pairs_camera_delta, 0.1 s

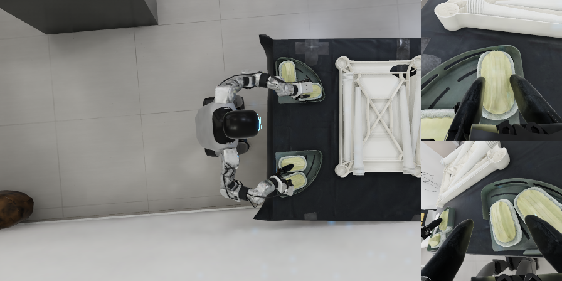R 372 157 1856, 78 -33 53, -2 83 55, 77. L 467 -239 1902, 78 -6 62, 11 99 -4, 39. Camera 1987, -4 2 -100

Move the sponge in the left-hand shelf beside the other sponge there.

R: position x=+0 y=+0 z=+0 rotation rx=+0.0 ry=-0.1 rz=+0.0 grip=+1 | L: position x=-16 y=+2 z=-27 rotation rx=-0.4 ry=-0.2 rz=+0.5 grip=+16
